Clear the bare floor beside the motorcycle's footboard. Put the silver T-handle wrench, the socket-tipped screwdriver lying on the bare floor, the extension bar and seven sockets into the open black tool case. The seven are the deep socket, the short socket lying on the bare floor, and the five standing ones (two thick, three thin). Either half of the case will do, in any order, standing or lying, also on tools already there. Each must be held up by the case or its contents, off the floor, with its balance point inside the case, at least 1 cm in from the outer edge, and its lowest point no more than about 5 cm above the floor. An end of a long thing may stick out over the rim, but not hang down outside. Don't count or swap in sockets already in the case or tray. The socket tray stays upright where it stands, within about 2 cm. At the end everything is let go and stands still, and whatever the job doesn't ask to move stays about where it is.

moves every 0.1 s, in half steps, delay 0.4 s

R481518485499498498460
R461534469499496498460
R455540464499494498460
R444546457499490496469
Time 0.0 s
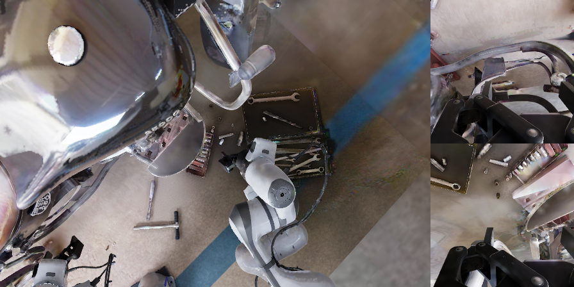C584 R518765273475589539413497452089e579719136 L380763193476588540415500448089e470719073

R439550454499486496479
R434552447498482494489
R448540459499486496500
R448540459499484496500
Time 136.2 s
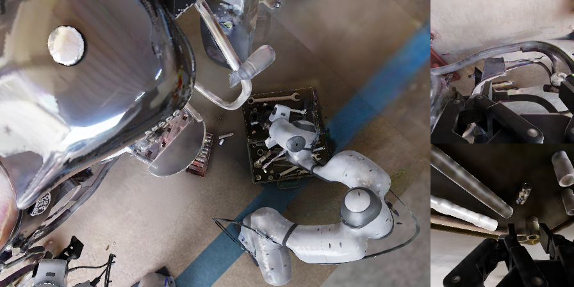C584 R548849324469578554414500450037e614734221 L380763193476588540415500448089e470719073

R497494502
R497494500
R497494500
R497494500
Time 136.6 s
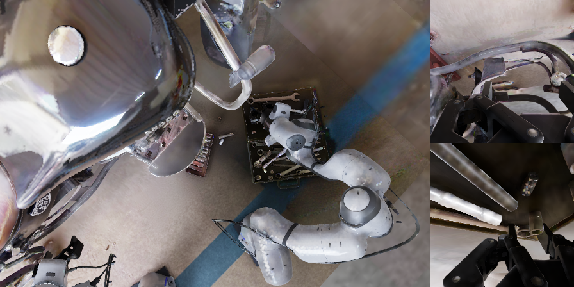C584 R548848327469578555413500451037e614734222 L380763193476588540415500448089e470719073

R497494500
R497494500
hold
hold
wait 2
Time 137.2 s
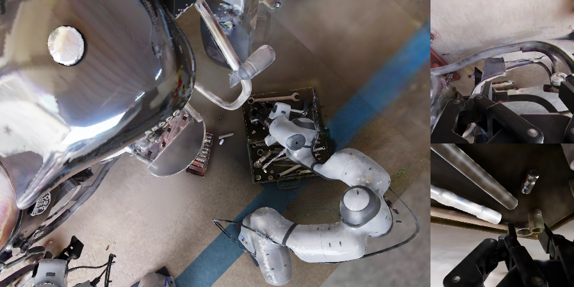C584 R547848327469577555413500451037e614734222 L380763193476588540415500448089e470719073

R503502498
R503502498
R503502498
R503502498
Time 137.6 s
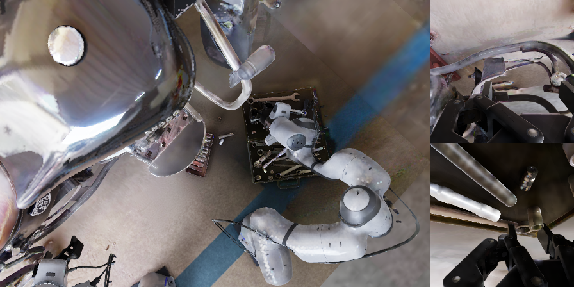C584 R547847327468577555413499450037e614734222 L380763193476588540415500448089e470719073

R503502498
hold
R501474492
R498446484
R480436475498498497510
R463434465495498494510
R449452456491496489508
R439470451489494486500
R429488451486492485500
R419498451485490484500
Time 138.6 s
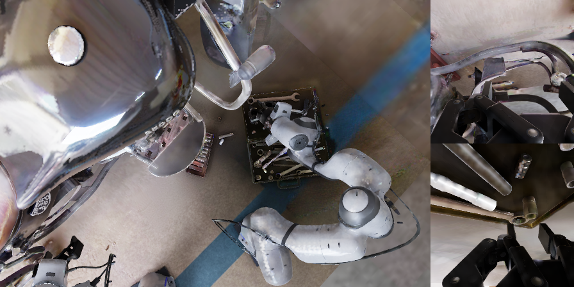C584 R545842327464575555414497448043e612731222 L380763193476588540415500448089e470719073

R433502459488492484500
R434508457488490484500
R440514458488490484500
R443518458488490484500
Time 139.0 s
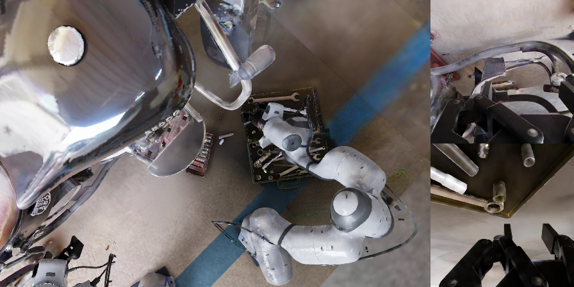C584 R535838322464578551417497445047e604722223 L380763193476588540415500448089e470719073

R459514466492492486500
R467512470493492488500
R476512473495494486500
R481516472494496489500e478486502
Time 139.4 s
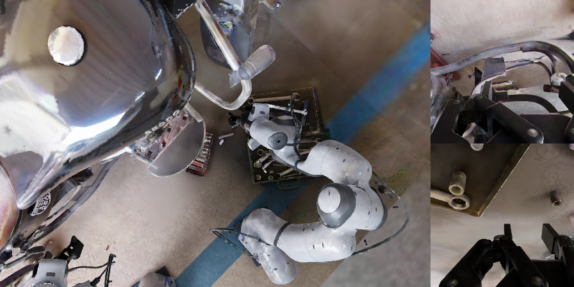C584 R522838318464582545420497441047e594717228 L380763193476588540415500448089e470719073

R482516473496496488500e484490499
R486518475496496488500
R488518479496498488500
R488516481496498488500
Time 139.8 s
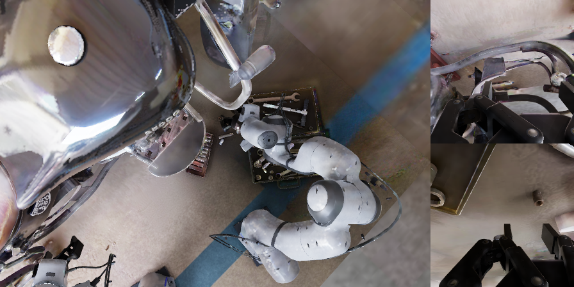C584 R515839315464584541422497438047e588714231 L380763193476588540415500448089e470719073

R487516483497498490500
R487514483497498490500
R489514483497498490500
R493514485497498490500
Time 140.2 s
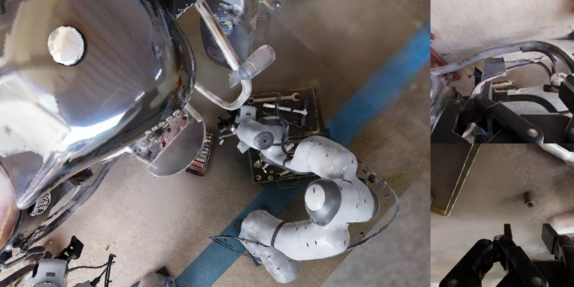C584 R512840313464584540423497436047e587714232 L380763193476588540415500448089e470719073

R497512487495500491500
R500512487497500492500
R503512488498500491500
R506514485498500491500
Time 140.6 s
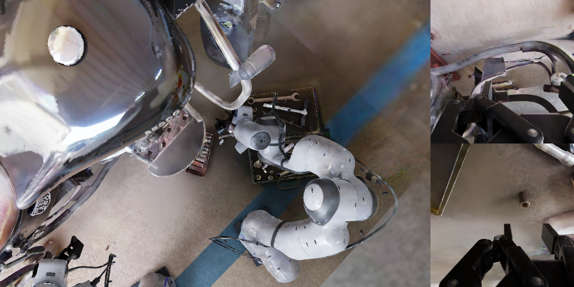C584 R509841313464585539424498435047e586714233 L380763193476588540415500448089e470719073

R506512488498500491500
R505512486498500491500
R506512488498500491500
R506512488498500491500
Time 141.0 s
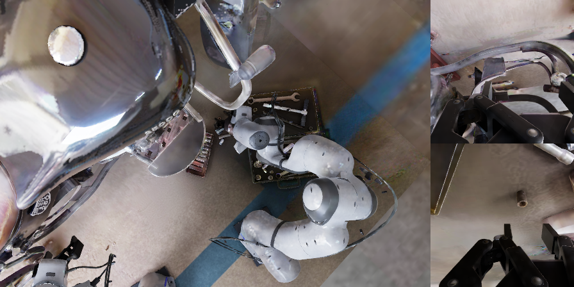C584 R509841313464585539423497436047e585714233 L380763193476588540415500448089e470719073

R506512488498500491500
R506512488498500491500
R506512488498500491500
R503508488499498493500
R501504492
R504500495
R506498498
R507498499
R507498499
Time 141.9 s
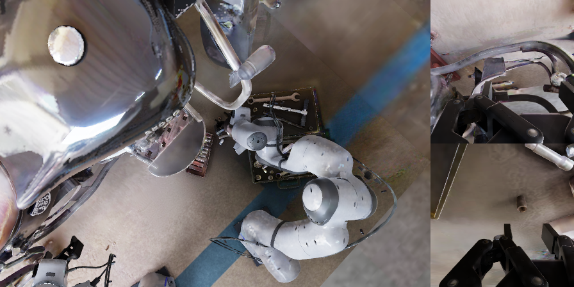C584 R509842311467586538423499436047e585714233 L380763193476588540415500448089e470719073

R507498499
R507498499
R507498499
R504498499
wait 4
